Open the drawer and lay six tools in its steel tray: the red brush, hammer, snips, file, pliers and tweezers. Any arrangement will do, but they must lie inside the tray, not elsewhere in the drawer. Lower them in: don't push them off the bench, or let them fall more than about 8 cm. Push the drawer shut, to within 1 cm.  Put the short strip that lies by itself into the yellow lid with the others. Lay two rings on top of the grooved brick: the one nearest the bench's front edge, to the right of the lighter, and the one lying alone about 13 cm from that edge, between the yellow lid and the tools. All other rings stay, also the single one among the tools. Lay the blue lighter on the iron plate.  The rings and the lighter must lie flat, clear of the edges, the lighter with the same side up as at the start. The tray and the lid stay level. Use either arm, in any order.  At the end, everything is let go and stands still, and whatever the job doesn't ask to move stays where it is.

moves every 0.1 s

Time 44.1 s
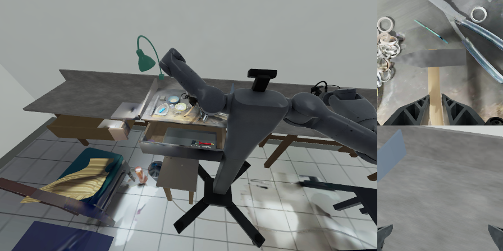C546 R689640449480557580597502523082e680606323 L510688485510597521579505439011e479568423

L482499446502539501490
L478501432500543501490
L478499435501543502490
L477499435501543502490
L476501434501544503490
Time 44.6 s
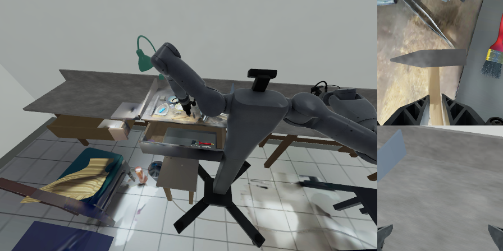C546 R689640449480557580597502523082e680606323 L500689453521597512508510401011e475560409

L474503433501544504490
L479524445500531503490
L483543457499518502490
L492559475498508500490e471552510
L497566490e465568502
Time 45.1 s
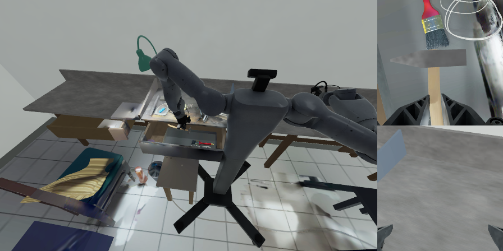C546 R689640449480557580597502523082e680606323 L492707433520598504465511407011e471568410

L502568501
L503565500
L500541498
L498533497499497499490
L499538500e515523534
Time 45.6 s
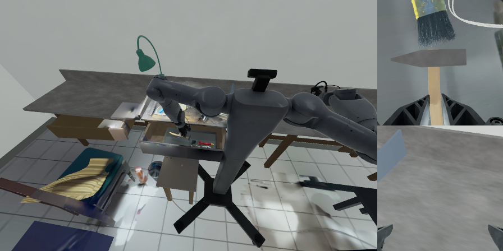C546 R689640449480557580597502523082e680606323 L493731435521598505467512406011e462595408

L499536496e522518544
L499528491497503501490
L498514495499502501514
L497505497499502501512
L498501497499500501509e507498510
